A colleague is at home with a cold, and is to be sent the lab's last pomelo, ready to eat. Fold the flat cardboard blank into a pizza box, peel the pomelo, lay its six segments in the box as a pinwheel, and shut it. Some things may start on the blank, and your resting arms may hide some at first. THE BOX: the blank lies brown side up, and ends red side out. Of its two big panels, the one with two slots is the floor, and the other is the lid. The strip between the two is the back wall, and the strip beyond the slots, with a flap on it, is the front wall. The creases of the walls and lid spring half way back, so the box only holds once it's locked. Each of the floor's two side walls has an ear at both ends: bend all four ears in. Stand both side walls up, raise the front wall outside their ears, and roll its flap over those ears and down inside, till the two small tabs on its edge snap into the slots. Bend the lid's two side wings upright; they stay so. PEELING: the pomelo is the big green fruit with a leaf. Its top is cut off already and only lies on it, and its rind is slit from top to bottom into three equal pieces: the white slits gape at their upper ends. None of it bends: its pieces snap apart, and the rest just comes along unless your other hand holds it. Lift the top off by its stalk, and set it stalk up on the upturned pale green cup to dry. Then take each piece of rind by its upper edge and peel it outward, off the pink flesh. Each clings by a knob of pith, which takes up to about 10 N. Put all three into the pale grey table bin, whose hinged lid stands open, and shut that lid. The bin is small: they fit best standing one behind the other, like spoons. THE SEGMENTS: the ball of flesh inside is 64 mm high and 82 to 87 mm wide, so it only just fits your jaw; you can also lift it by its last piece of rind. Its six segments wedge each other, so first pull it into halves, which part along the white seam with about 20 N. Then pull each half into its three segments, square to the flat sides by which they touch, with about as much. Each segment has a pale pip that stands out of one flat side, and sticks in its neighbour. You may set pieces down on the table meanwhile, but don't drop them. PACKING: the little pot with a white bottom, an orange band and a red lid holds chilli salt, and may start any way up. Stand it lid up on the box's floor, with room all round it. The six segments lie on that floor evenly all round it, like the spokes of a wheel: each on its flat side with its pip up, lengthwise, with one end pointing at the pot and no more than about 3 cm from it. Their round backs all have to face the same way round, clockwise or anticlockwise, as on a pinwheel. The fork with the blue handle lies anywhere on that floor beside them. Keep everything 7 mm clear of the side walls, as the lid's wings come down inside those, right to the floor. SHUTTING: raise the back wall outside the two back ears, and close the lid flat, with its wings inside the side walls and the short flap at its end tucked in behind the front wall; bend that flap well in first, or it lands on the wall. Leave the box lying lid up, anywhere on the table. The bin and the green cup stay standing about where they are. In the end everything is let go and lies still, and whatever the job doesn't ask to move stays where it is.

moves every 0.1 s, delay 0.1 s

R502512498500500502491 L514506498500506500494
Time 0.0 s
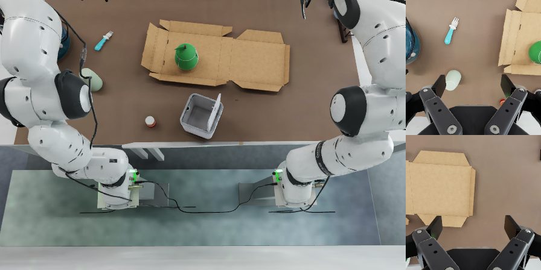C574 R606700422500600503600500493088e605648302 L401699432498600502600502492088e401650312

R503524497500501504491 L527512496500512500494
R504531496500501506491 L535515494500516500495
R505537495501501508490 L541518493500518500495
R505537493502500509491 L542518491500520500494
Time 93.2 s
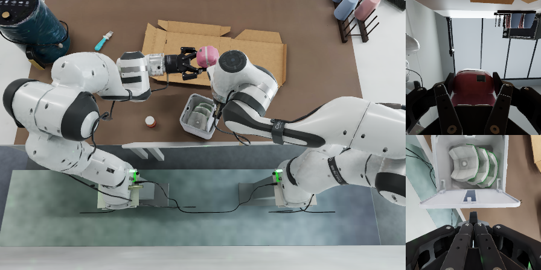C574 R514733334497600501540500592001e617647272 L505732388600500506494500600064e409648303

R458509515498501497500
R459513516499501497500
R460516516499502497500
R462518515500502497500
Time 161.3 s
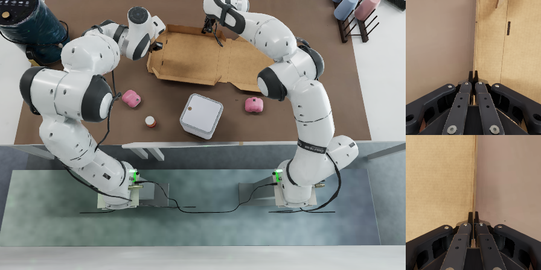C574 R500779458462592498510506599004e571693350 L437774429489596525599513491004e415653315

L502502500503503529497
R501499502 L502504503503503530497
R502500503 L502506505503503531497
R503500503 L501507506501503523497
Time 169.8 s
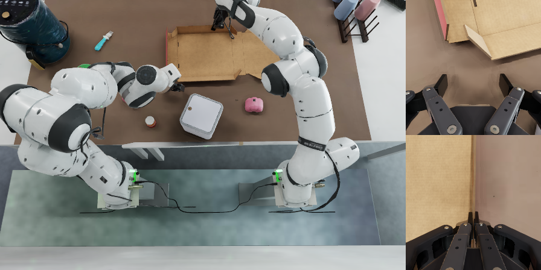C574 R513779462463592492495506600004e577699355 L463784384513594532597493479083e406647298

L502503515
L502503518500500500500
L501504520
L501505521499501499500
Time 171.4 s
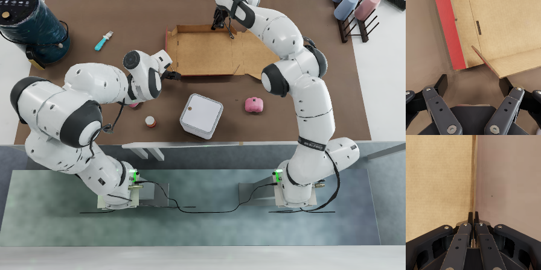C574 R513779463463592493495505600004e577699355 L461782398528591529595478477083e412648302

R500500497 L508503515497503493500
R500500497 L508502515497503493500
R500500497 L508502513498502495500
R500500497 L508503511499501497500
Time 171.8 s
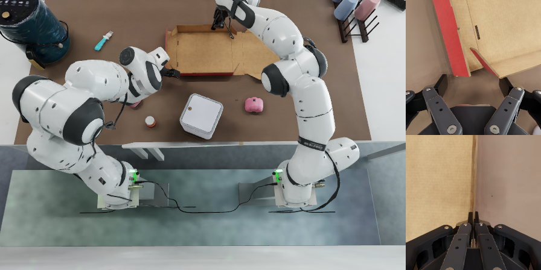C574 R513779463463592493495505600004e577699355 L461782400533590527593473476083e412649303

R500500497 L509503509
R500500497 L509503507
R500500497 L509503507
R500500497 L509503507
R500500497 L509503507
R500500497 L509503507
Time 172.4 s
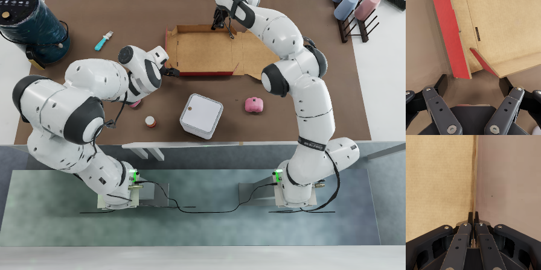C574 R513779463463592493495505600004e577699355 L461782400534590527593472477083e413649304

R500500497 L508503506
R500500497 L506503505
R500500497 L503503503
R500500498 L501502501
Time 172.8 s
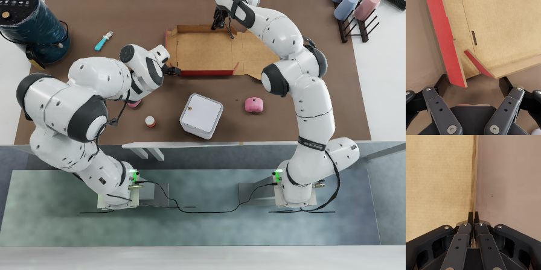C574 R513779463463592493495505600004e577699355 L463782402535590526593471476083e414649305

R500500498
R500500498
R500500498
R500500498 L498499500499504498500
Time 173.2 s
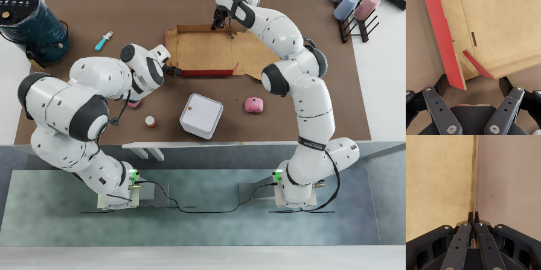C574 R513779463463592493495505600004e577699355 L464782402535590526593471476083e415650306

R500500498 L496498501499507497500
L498496501498509495494
L500494502498508494494
L502493501499507496490
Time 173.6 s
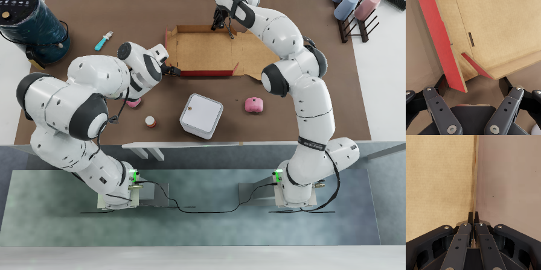C574 R513779463463592493495506600004e577699355 L464782402541589521589467469077e414650306

L504493500500506498495
L506492499501505500491
L508492498501505501495
L509491498501505503491
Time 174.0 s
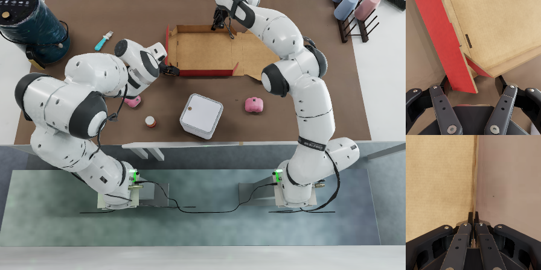C574 R513779463463592493495506600004e577699355 L464781403543588520587466465068e413650306

L510491497502505505495
L512491497502504506492
L512491496502503507500
L513491496503503507493
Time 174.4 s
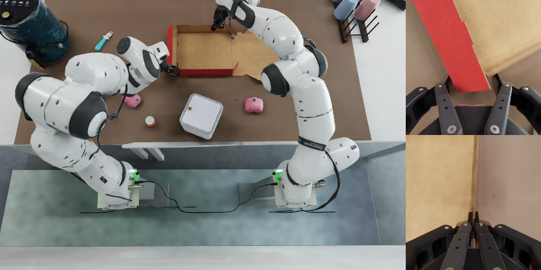C574 R513779463463592493495506600004e577699355 L465780403540590519587470460061e413650306

L513490497503502506500
L513490497504502506493
L513490497504503505500
L514490497504503505493
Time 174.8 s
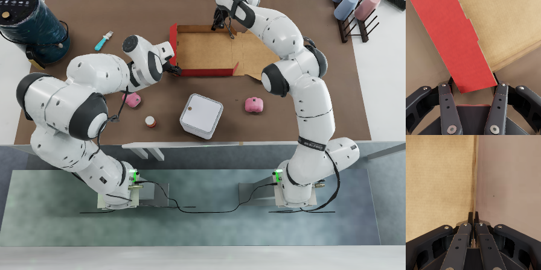C574 R513779463463592493495506600004e577699355 L467780403534592519587477456052e414650306

L514490497504504504500
L515490497504504504493
L515490498504505504500
L515490498504505503493
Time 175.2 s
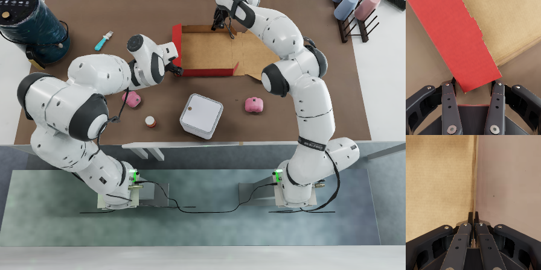C574 R513779463463592492495506600004e577699355 L470779403532593519585482450045e414650306

L515490498504505503500
L514490499503503502500
L512491499503502502500
L510491500
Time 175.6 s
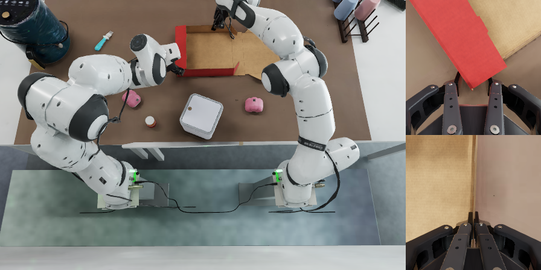C574 R513779462463592492495506600004e577699355 L471779402530593519583484447041e415650306

L510491500
L510491500
L510491500
L510491500
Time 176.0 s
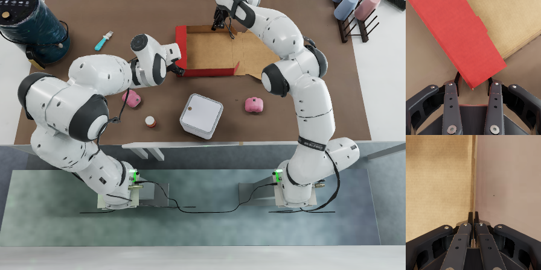C574 R513779462463592492495506600004e577699355 L471779402530593519583485446041e415650306

L510491500
L510491500
L510491500
L512490498499505496505
L514489496496510492505
L513487496491512488509
L510486498488510486505
R498500502 L507486500486508485509
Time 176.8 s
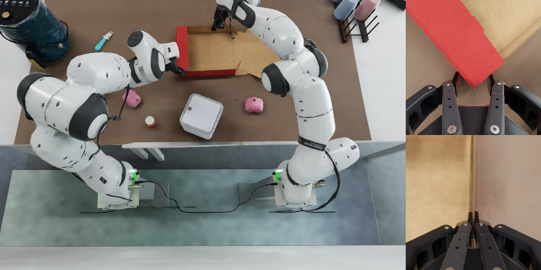C574 R513779462463592492494507600004e577699355 L473777400541591508575472441051e414650307

R498500502 L505488501485507485505
R498500502 L505490501484506486511
R498500502 L505492500482506487507
R498500502 L506493499481506488513
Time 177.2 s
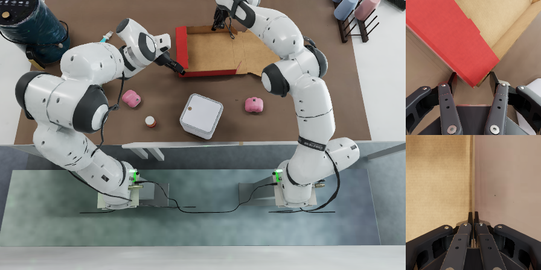C574 R513779462463592492494507600004e577699355 L474773400555583490565450443062e414651311

R498500502 L505494499481506488507
R498500502 L505494499480506489514
R498500502 L504495499480506489507
R498500503 L504497499486504492506
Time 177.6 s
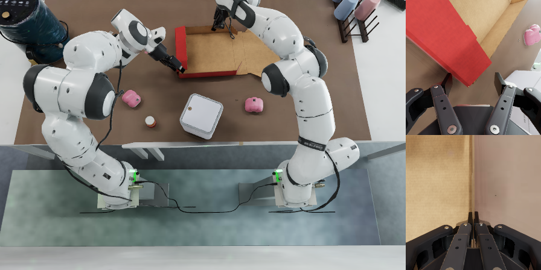C574 R513779462463592492494507600004e577699355 L474770399564571471554432451077e415655319

R498500503 L503500500492502496500
R498500503 L504501498496501499500
R498500503 L504500495
R498500503 L504498494
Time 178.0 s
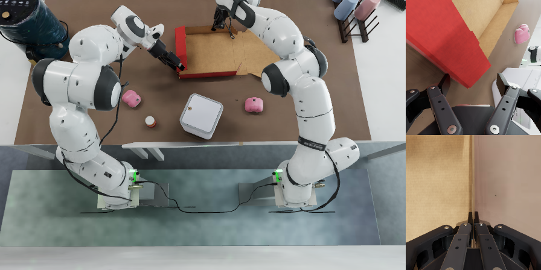C574 R513779462463592492494507600004e577699355 L474770400566567466551427454076e417658325

R498500503 L503498494
R498500503 L503498494
R498500503 L503498494
R498500503 L503498494
R499500503 L503499495
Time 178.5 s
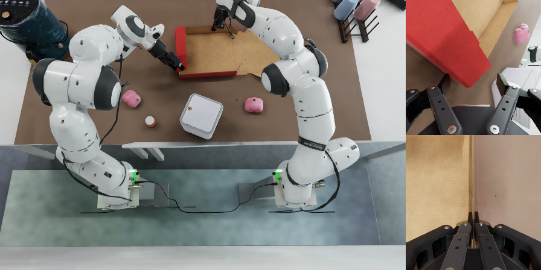C574 R513779462463592492494507600004e577699355 L475770400566567465550427454076e417658325

R499500503 L503499496
R500500502 L502499497
R500500502 L502499497
R500500502 L502499497
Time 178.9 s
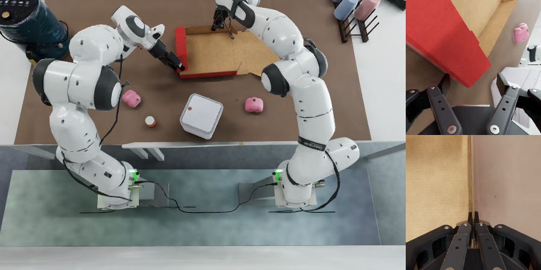C574 R513779462463592492494507600004e577699355 L475770400566567465550427454076e417658325

R500500502 L502499497
R500500502 L501499497
R500500502 L501499497
R500500502 L500499498
R500500502 L500499498
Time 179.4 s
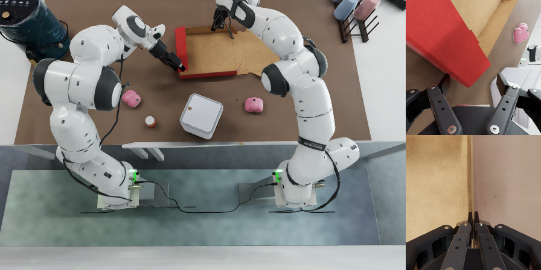C574 R513779462463592492494507600004e577699355 L475770399565567465551427455076e417658324

R500500502 L500499498
R500500502 L500499498
R500500503 L501499500498492499500
R500500503 L502499501496484498500
R500500503 L502499502496478498500
R500500502 L500499502496475498500
R500500502 L499499501496474498495
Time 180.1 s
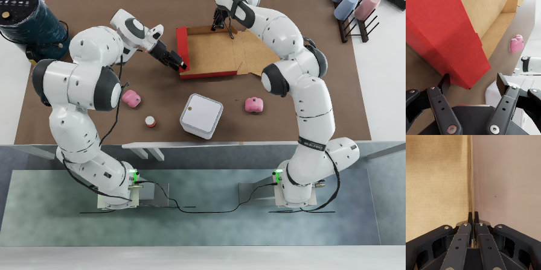C574 R513779462463592492494506600004e577699355 L477770401573563473555423468076e416657323

R500500502 L498498500496473499495
R500500502 L498498499496473499494
R500500502 L499497498496473499500
R500500502 L500497498496474499500
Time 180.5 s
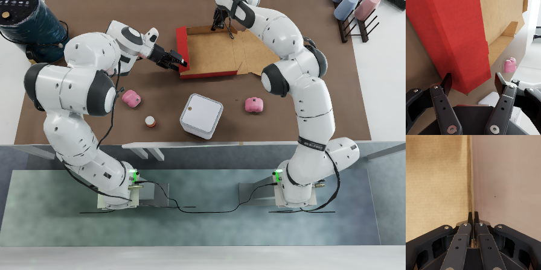C574 R513779462463592492494506600004e577699355 L478770403579560490559420488070e414654318

L500497497496474498500
L499497495497482499500
L498497493498490500500
L498498492499495501500
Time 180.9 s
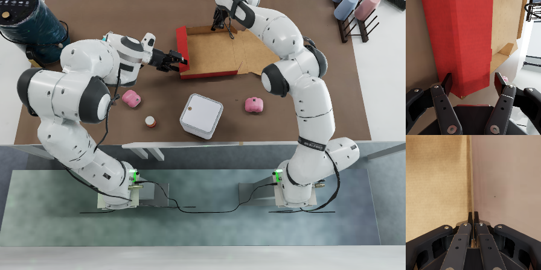C574 R512779462463592492494506600004e576699355 L478769404581558505558419503070e413652314

L498498494
L497501494500498508492
L497504494499499515492
L496506493499500521487
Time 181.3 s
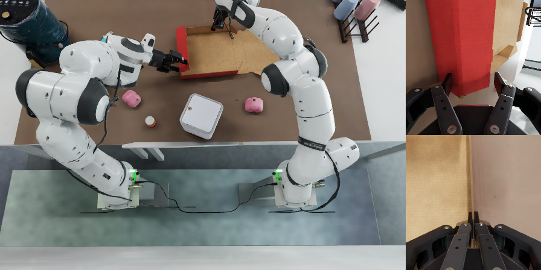C574 R512779462463592492494506600004e576699355 L478770404578562506561421506062e413651312

L497505493500501523494
L496505495500501524488
L495505497500501523494
L494506498500501524489
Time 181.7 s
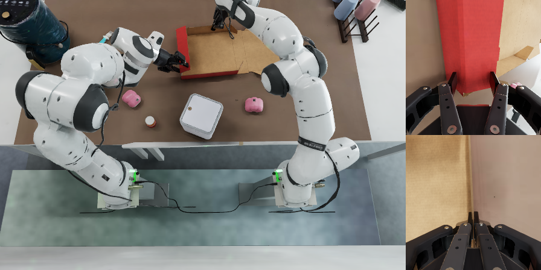C574 R512779462463592492494506600004e576699355 L478772403565576504576435508053e413651310

L494507499500501524494
L494506500501501517495
L495505501502501510500
L494507501502501513500
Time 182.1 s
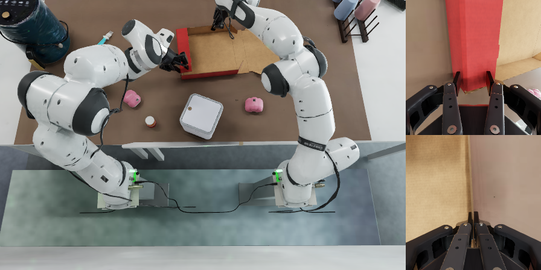C574 R512779462463592492494506600004e576699355 L478773402549587502587451509044e414650308

L493509501501502520500
L493511501500501525500
L494513503500501527500
L493516503500502524493
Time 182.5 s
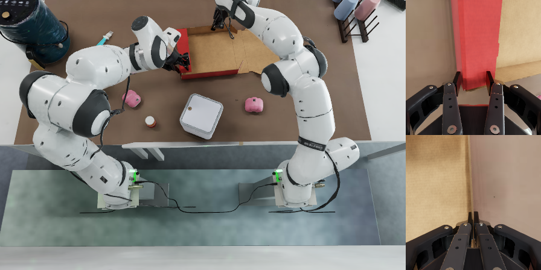C574 R512779462463592492494506600004e576699355 L477773402533594502594467509044e415650308

L491520505499502521493
L489522506499502518490
L488522507500502516500
L489519507500502513500
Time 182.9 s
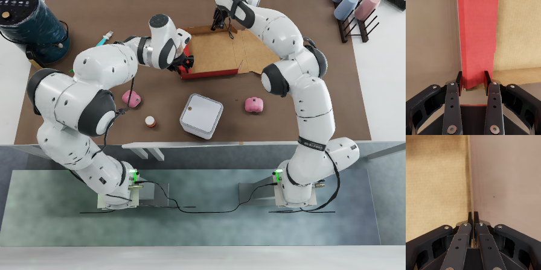C574 R512779462463592493495506600004e576699355 L477776401514599500599486509034e419652310

L490518507500501512500
L489517507500501512500
L490515508501502511500
L490513508501502509500
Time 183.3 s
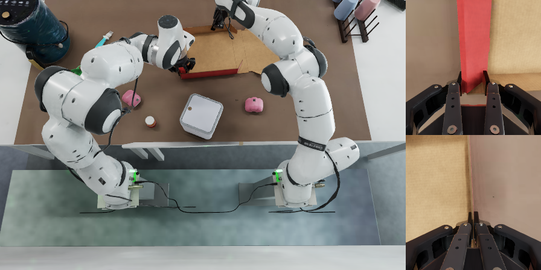C574 R512779463463592493495506600004e576699355 L476779400505600499599495509034e422653312

L491510508501502506500
L491508508501502505500
L491507508502502505500
L491507508502502504500
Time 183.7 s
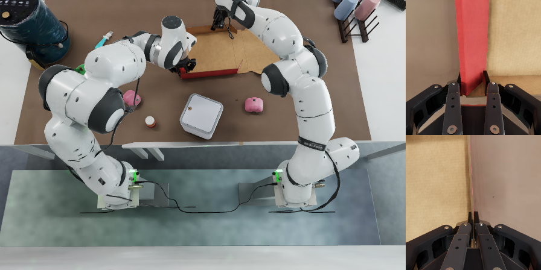C574 R512779463463592493495506600004e576699355 L476780401504600498600497509034e423654312

L491507508502502504500
L491507508502501504500
L491507508502501504500
L491507508502502504500
L491507508502502504500
L491507508502502504500
L491507508502502504500
L491507508502502504500
L491507508502502504500
L492506507502501504500
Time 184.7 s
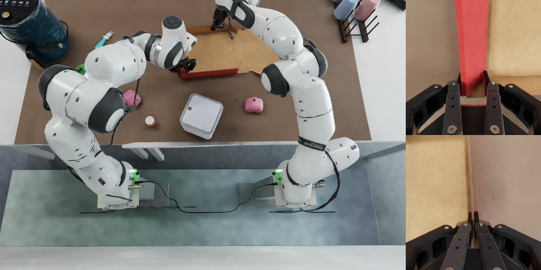C574 R512779463463592493496506600004e576699355 L476780401502600499600498509034e423654313

L494505506
L496503505
L497501504
L498500504
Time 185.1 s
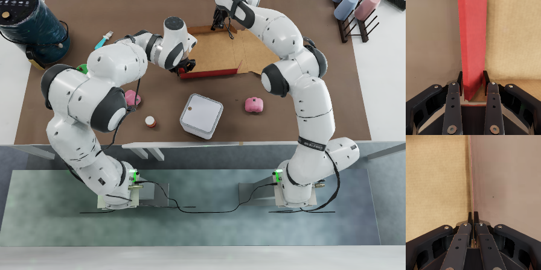C574 R512779463463592493496506600004e576699355 L474782402500600499600501508034e424654313

L498499503
L499499502
L500499502
hold
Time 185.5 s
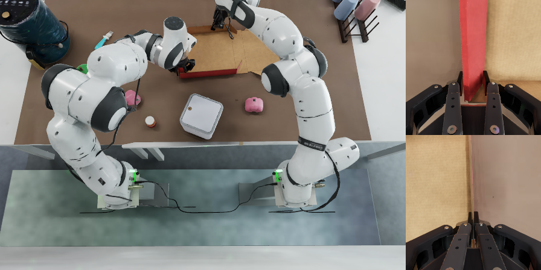C574 R512779463463592493496506600004e576699355 L474782402499600500600501508034e424655314

hold
hold
hold
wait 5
R501500499500500500540 L498502499
